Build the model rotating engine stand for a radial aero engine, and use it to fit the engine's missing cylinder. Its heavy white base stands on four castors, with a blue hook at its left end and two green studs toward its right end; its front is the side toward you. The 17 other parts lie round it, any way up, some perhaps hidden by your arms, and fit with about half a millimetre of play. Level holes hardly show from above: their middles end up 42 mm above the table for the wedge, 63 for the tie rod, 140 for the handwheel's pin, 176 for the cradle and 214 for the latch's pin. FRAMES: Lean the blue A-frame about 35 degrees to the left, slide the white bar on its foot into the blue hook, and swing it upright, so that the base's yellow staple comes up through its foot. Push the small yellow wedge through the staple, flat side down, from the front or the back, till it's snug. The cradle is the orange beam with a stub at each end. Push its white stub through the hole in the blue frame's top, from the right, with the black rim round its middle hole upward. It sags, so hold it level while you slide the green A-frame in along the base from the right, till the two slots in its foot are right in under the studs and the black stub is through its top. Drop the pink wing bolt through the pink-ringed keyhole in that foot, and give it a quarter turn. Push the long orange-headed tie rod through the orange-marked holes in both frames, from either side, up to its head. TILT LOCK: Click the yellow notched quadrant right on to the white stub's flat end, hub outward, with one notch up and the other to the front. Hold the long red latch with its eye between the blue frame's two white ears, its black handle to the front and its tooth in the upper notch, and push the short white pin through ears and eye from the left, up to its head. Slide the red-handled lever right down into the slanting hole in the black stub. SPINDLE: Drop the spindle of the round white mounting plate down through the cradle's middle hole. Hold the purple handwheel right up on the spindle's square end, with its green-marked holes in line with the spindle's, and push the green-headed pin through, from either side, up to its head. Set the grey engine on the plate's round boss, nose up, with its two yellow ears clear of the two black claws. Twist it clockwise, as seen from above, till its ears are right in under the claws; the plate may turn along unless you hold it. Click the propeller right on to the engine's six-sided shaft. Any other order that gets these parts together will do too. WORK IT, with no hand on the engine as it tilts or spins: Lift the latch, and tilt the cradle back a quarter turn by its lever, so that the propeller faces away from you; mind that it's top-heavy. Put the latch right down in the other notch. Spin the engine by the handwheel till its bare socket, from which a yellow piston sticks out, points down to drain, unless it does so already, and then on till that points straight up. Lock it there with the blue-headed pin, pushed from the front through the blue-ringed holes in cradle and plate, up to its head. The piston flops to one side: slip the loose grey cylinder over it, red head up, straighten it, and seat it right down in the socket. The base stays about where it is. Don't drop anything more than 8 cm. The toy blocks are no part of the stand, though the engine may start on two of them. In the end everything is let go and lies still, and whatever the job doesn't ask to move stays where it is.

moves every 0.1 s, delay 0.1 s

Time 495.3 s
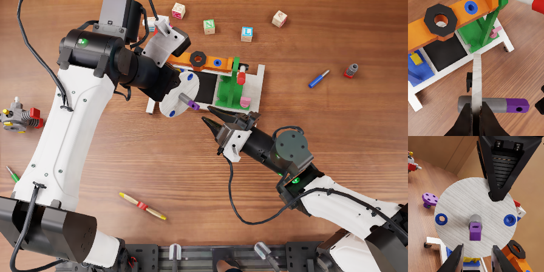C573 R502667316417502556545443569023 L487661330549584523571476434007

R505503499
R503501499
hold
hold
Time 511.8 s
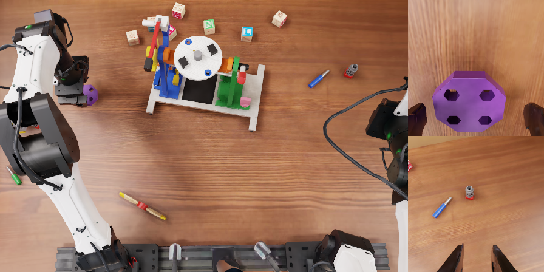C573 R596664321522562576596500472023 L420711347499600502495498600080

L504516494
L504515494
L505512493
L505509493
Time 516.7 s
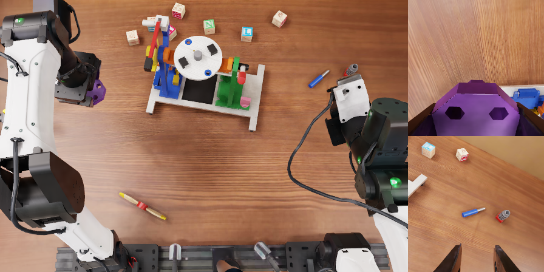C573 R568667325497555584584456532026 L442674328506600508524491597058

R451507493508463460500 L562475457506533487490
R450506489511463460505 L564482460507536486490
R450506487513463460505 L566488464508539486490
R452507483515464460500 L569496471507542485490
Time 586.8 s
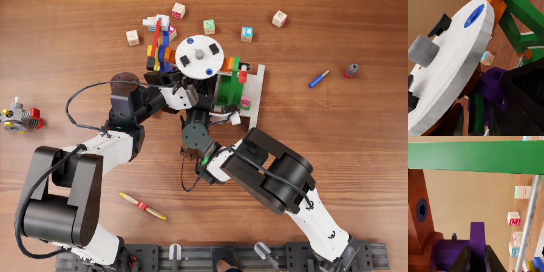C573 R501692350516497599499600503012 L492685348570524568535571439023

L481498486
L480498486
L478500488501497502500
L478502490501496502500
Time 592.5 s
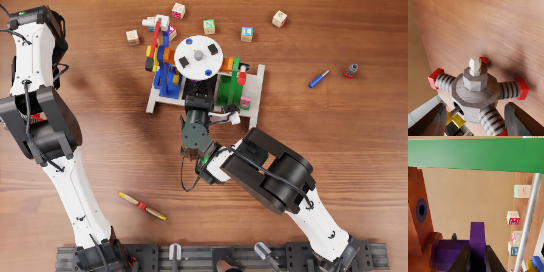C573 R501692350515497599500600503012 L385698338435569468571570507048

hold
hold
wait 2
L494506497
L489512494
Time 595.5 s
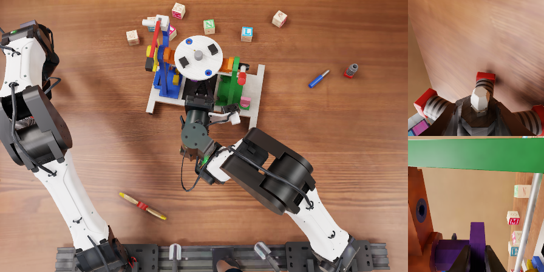C573 R501692350515497599500600503012 L377706334434568467570571506027

L501502501500500499486
L501502501500500500486
L501502501500500500486
L501491501
L501479500
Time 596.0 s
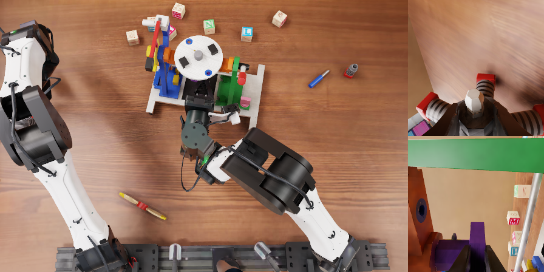C573 R501692350515497599500600503012 L377706334435568467571571506027

L500474502
L498471506504500502490
L498476506504500502490
L498481505504500502490
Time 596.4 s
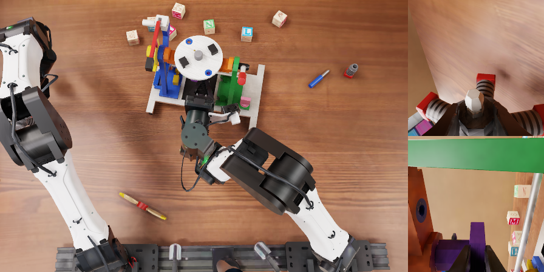C573 R501692350515497599500600503012 L378702333436569465572569505027

L498484505504500502490
L498485504503500503490
L498484504503500503490
L497484505503500503490
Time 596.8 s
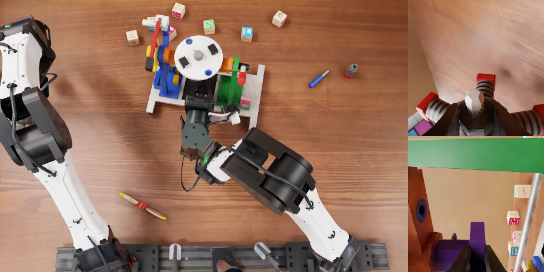C573 R501692350515497599500600503012 L378701333437569465572569505027

L497487504503500503490
L498491502502500502490
L499495500
L499498500
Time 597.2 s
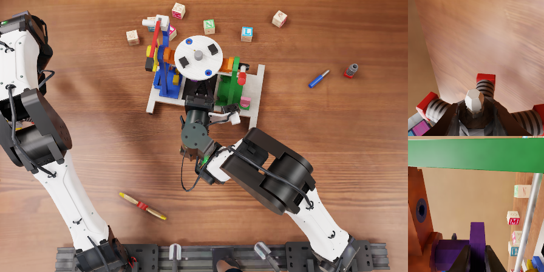C573 R501692350515497599500600503012 L377698334436569467572569507027

hold
hold
hold
hold
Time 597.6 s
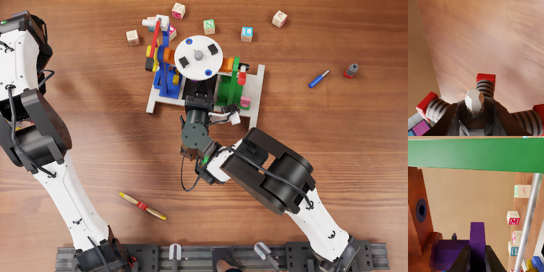C573 R501692350515497599500600503012 L377698334435569467571570507027

hold
hold
R500499500500503500490 L505489506502501501490
R499499499500506500490 L511478511504503502490
R499499499500508500490 L524464524511506505490
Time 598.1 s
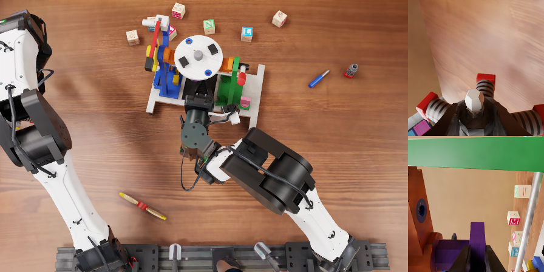C573 R501692351517497598499600503012 L377695335435569468570571508027

R499499497500509499490 L538454535516509507490
R499499497500509499490 L550447541520512507490
R499499497499509498490 L555446542523512507490
R500499497499509498490 L557451537524512506490
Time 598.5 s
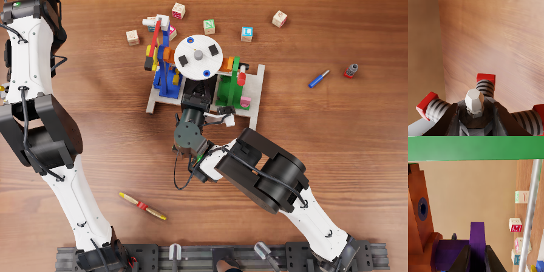C573 R500692350526497596497600504012 L392679347427567489566574512027

R500499497499508498490 L558455534524511505490
R500499497499506497490 L562459527522511503490
R500499498499503497490 L564465522521511502490
R500499498499502498490 L566469519522511500490
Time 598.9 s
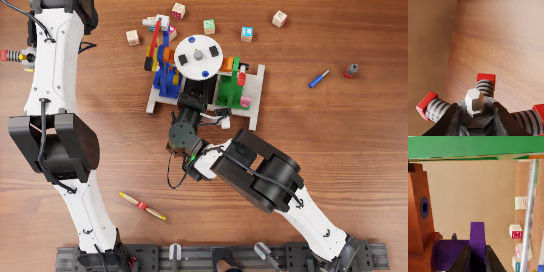C573 R500692350532496595498600504012 L412662359424562520565571525027

R500499498 L568471515522512499490
R500499498 L569472511522512498490
L570473507521512497490
L571475502521512495490
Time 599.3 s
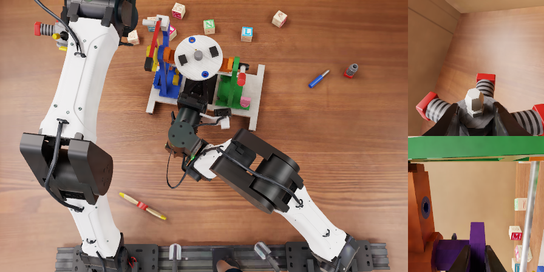C573 R500692350532497595499600504012 L436649365430553548571561535027

L572477499521512493490
L573481494521512491490
L574483491521513490490
L574489486521513488490
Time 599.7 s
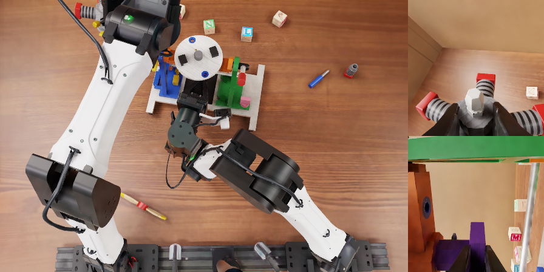C573 R500692350533497594500600504012 L461638364444541572581543539027

L573494482520514487490
L572505477518514486490
L571513474517514485490
L558531477512512488490
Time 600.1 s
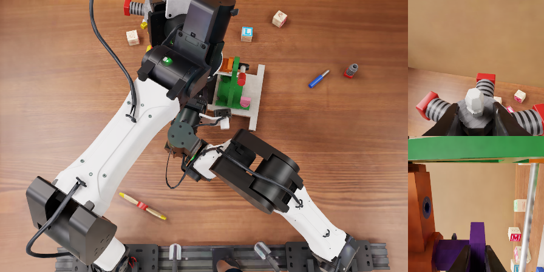C573 R500692350533497594500600504012 L486633358462526589592517534027

L545545481508510490490
L525552489502507496490
L513551495499505499490
L507541499498503500490
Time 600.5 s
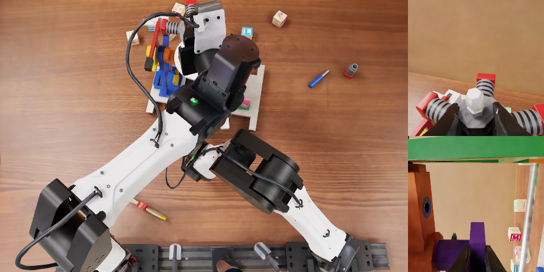C573 R500692350533497594500600504012 L496645353471520593596505529027

L506535501498503501490
L507527501497503501490
L507524501496503502490
L507521502496503502490
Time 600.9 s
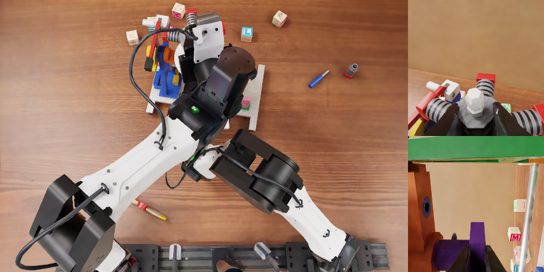C573 R500692350533497594500600504012 L495648353471519594596503529027

L507521502496503502490
L507521502496503502490
L507519502496503502490
L507515502497503502490
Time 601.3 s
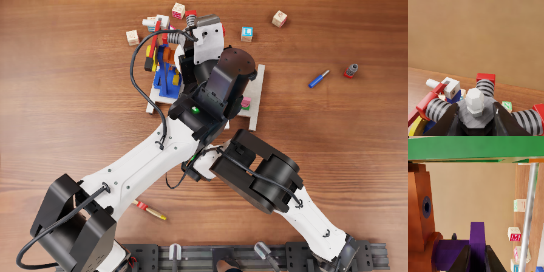C573 R500692350533497594500600504012 L495651353470521593596505529027

L506509501499503500490
L504504500
L503501500
L502500500
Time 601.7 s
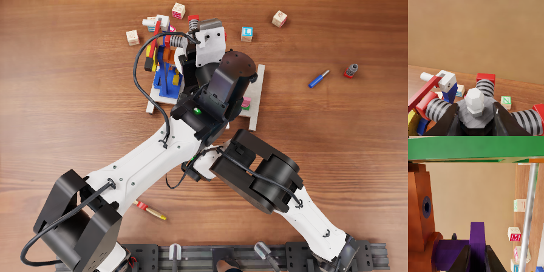C573 R500692350533497594500600504012 L496653353472522594596506527027

L501499500
hold
hold
hold
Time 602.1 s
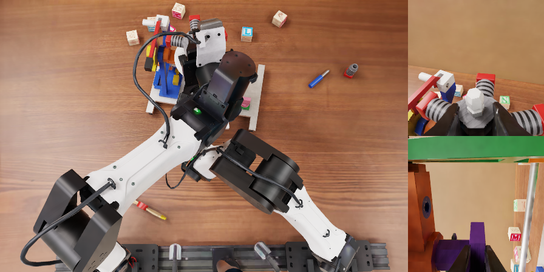C573 R500692350533497594500600504012 L497653353473522594596505527027

hold
L500501499
L499502499500501500490
L499504499
L499504500500502500490
L499502500
L498501500
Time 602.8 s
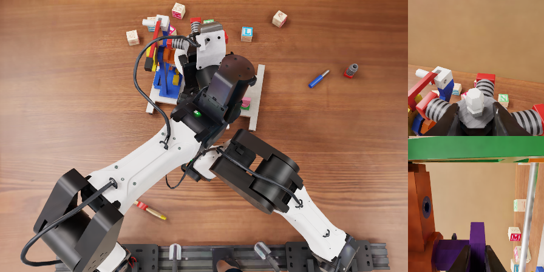C573 R500692350533497594500600504012 L497655353474522594597505525026

L498502500
L498503501
L498503501
L498503501
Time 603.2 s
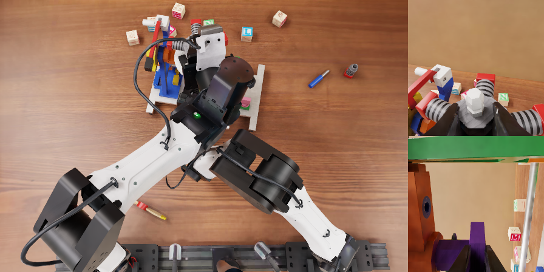C573 R500692350533497594500600504012 L497656353475521594597505525026

L498503501
L498502502
L498501502
L498501502
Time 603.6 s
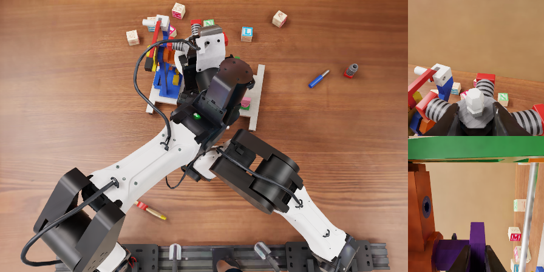C573 R500692350533497594500600504012 L497657353475521594597505525026

L498501502
L498501502
L498501501
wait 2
L500503500500499500490
L500504500
L500506500
L500507500
L500506500
L499503500
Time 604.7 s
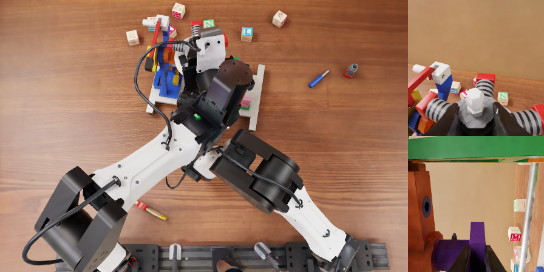C573 R500692350533497594500600504012 L497658353475521594597505525026

L499502500
L500502500
L500502500
L499502500
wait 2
L499503500499501499490
L499504501499504499490
L500504501499506499490
L500504501499507500490
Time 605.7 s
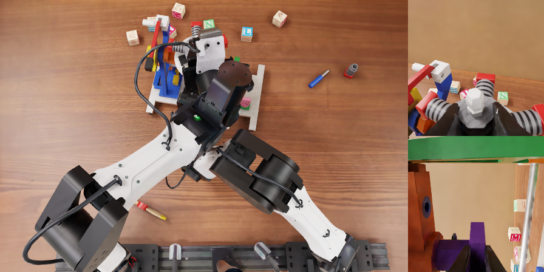C573 R500692350533497594500600504012 L497659353476521595597504524026

L501505501498509500490
L501505501498510501490
L501505501498511501490
L501506501498512502490
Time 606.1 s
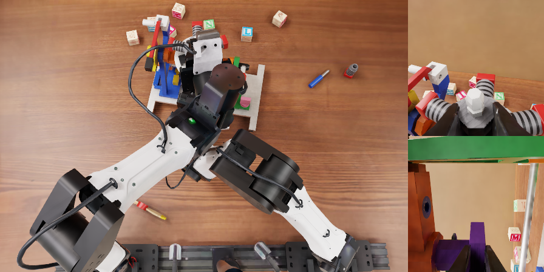C573 R500692350533497594500600504012 L497658353483520596598503517026

L502506502497513502490
L502506502497513502490
L502506501498513502490
L502506501498513502490
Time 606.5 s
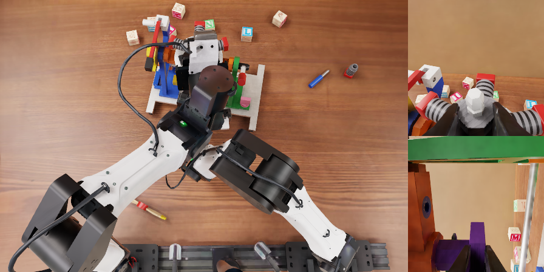C573 R500692350533497594500600504012 L497658353491520598600503509026

L502506501498514502490
L502506501498514502490
L502506500498513502490
L502506500497513502490
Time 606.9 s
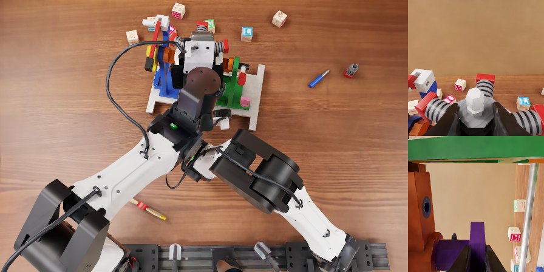C573 R500692350533497594500600504012 L497658353501519598600504498026

L502506500498513502490
L502506500498513502490
L502506499498513502490
L502506499498513502490
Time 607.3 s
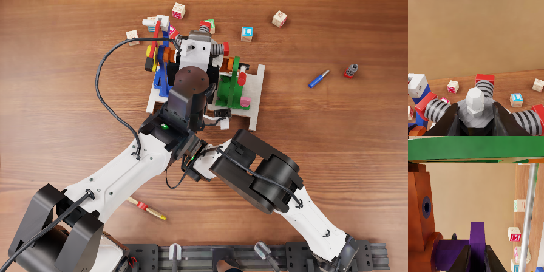C573 R500692350533497594500600504012 L497658353511520597599504488026

L502506499498513502490
L502506499498513502490
L502506499499513502490
L502506498499513502490
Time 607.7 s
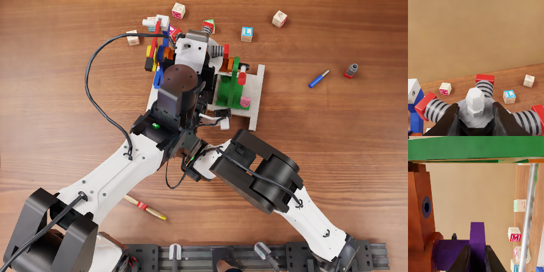C573 R500692350533497594500600504012 L498658354521520596597504477026

L501506498499513503490
L501506498499513503490
L501506498499512502490
L501505498499512502490
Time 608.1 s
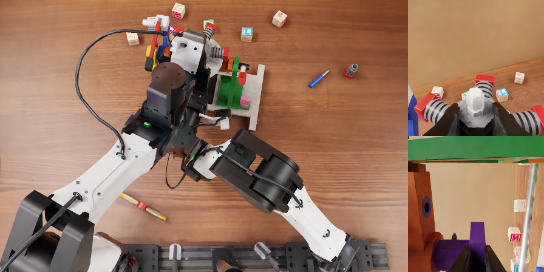C573 R500692350533497594500600504012 L498658354532520593594505467026

L501506498498512503490
L501506497498512503490
L501505497499511503490
L501505497499510503490
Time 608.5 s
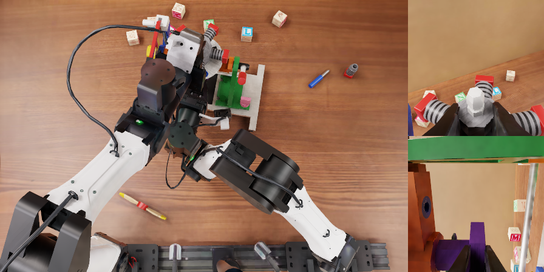C573 R500692350533497594500600504012 L498658354542520589590505457026

L500505497499507503490
L500505498499505502490
L500505498499503502490
L500505498499503502490
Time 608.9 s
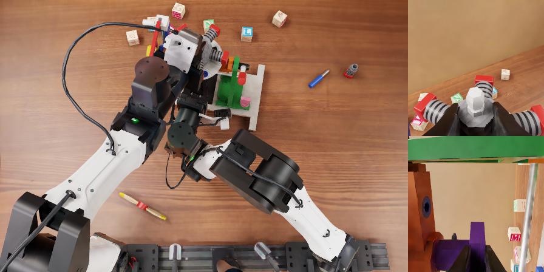C573 R500692350533497594500600504012 L498658354544520587589505454026

L500505498498502502490
L500505498499502502490
L500504498
L500505498
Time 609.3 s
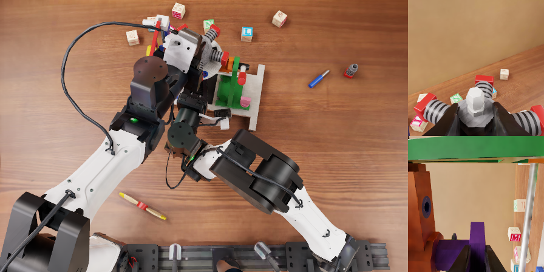C573 R500692350533497594500600504012 L498658353546520587588506453026

L500504498
L499504499
L499503499
L499503499
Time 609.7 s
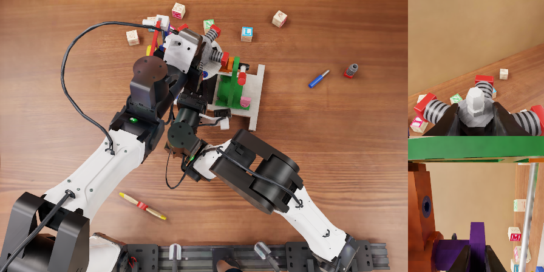C573 R500692350533497594500600504012 L498658353546520586587507452026

L499503499
L499503499
L499503500
L499502500
L499502500
L499502500
L499502500
L500502500
L500502500499502500490
L500502500499504500490
L500502500499505501490
L501502500499505501490
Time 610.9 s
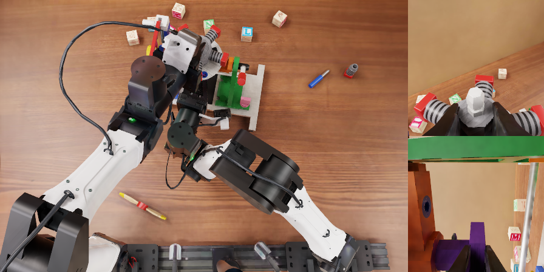C573 R500692350533497594500600504012 L498658353548520586586506450026

L501501500500505501490
L501501500500504501490
L501501500500503501490
L501502500500503502490
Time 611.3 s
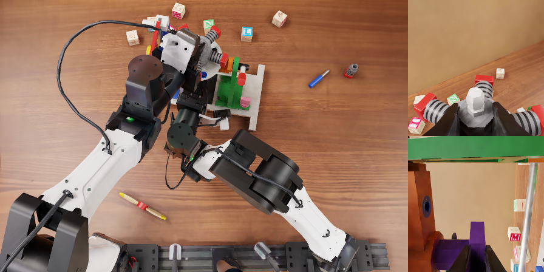C573 R500692349533497594500600503012 L498658353549520585586506449026

L501502500500503502490
L502501500500503502490
L502502500500503502490
L501501500
L501501501
L502501501
L502501500
L502501500
L501501500
R499500500500499500516 L501501501500502502516
R499500500500499500516 L502502501500502502516
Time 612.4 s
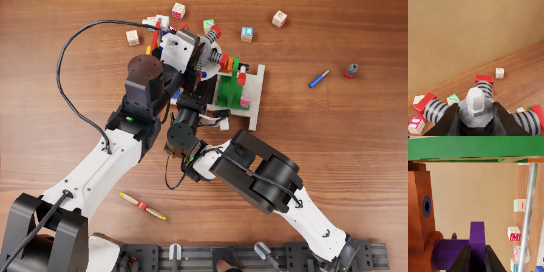C573 R500692349533497594500600503014 L498659353550520584585506448030

R500500500500500499512 L501501501500502501511
L502497502
L502498502
L502497502
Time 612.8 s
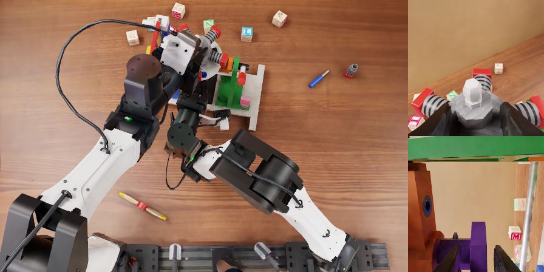C573 R500692349533497594499600504027 L498660352551522583584508446041

L502497502500498497500
L502496502500497497500
R498501494 L498495496500497497500
R496502489 L493495492500497497500
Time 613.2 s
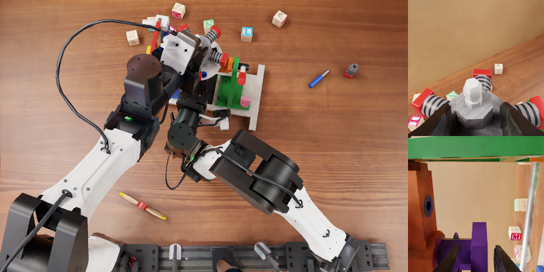C573 R500692349533496594500600504027 L498660352551522583584507446041

R495503486 L491494488500498498500
R494504484 L491494486
R495505484 L492492487
R497504486 L493491488
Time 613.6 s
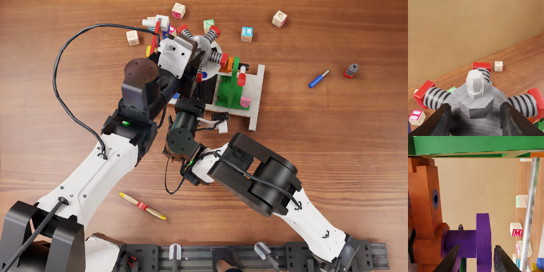C573 R498691346531496595499600505027 L496661350550523583585506447041

R497504487 L493490489502499498500
R497504487 L492489489502499498500
R497505486 L492488490503499498500
R498505489 L494488492503499498500
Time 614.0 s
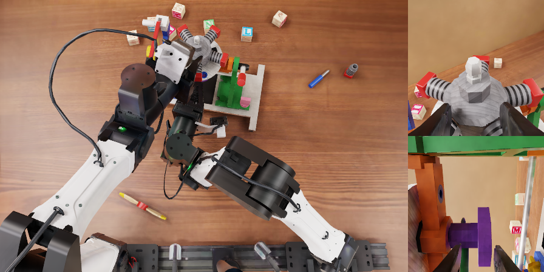C573 R497691344532495595499600505027 L494662347550525583585505447041

R500505492 L496483495504499497500
R500505494 L497482496505499497500
R500505495 L497482497505499497500
R500505495 L497482497505499498500
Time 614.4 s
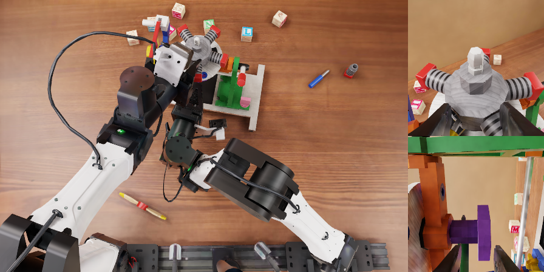C573 R497691343532496595500600505027 L494662346550526583585505447041

R500505495 L497482497505499498500
R500504496 L497484498505499498500
R500504497 L498487499504500498500
R500503498 L499491500
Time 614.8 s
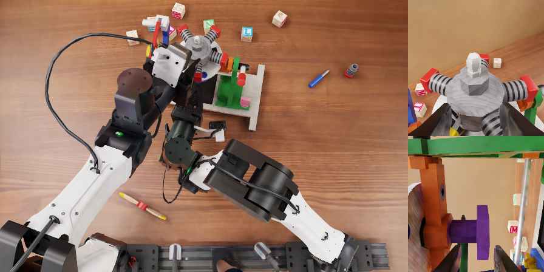C573 R497691342533496594500600504027 L494659346550522584585505448041

R500503499 L500495500
R500503500 L501497500
R500503500 L501497500
R500502500 L501498500
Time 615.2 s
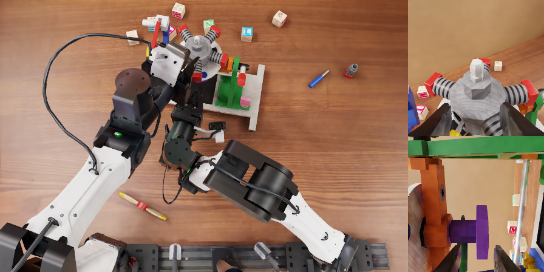C573 R497691342533496594500600504027 L493658346550521584585505448041

R500502500
R500502500
R500502500
R500502500
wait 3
L492498490498499500500
L485497479497498500500
